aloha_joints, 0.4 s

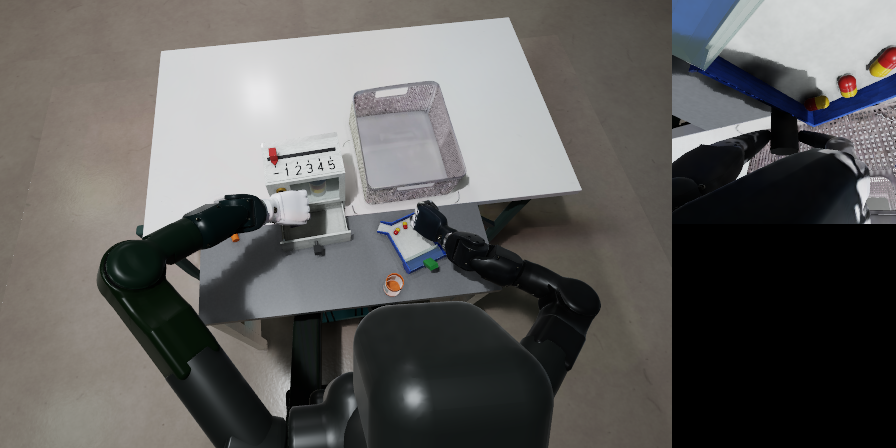R joints -50 -53 59 -16 -73 -9 34, 497 -214 59, 55 -25 -80, 41 91 -1, 23, tips -15 83 173, -17 131 182, -23 96 122, -42 99 120, -60 102 115. L joints -99 52 -110 0 28 -19 3, 481 152 157, 30 15 -94, 15 -98 -11, 25, tips -4 98 168, -6 143 179, 4 105 117, 24 109 118, 42 111 116. Camera 63 58 1043, 40 -1 -91, -8 -100 -2
[-1.724, 0.906, -1.918, 0.006, 0.495, -0.327, 0.056, 0.26, -0.004, 0.098, 0.168, -0.006, 0.143, 0.179, 0.004, 0.105, 0.117, 0.024, 0.109, 0.118, 0.042, 0.111, 0.116, -0.873, -0.917, 1.031, -0.275, -1.275, -0.165, 0.586, 0.24, -0.015, 0.083, 0.173, -0.017, 0.131, 0.182, -0.023, 0.096, 0.122, -0.042, 0.099, 0.120, -0.060, 0.102, 0.115]

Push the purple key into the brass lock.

[-1.807, 0.948, -2.005, -0.001, 0.613, -0.322, 0.184, 0.00, -0.004, 0.098, 0.169, -0.006, 0.143, 0.179, 0.004, 0.105, 0.117, 0.024, 0.109, 0.118, 0.042, 0.111, 0.116, -0.932, -0.979, 1.119, -0.253, -1.261, -0.170, 0.426, 0.00, -0.015, 0.083, 0.173, -0.017, 0.131, 0.182, -0.023, 0.096, 0.122, -0.042, 0.099, 0.120, -0.060, 0.102, 0.115]
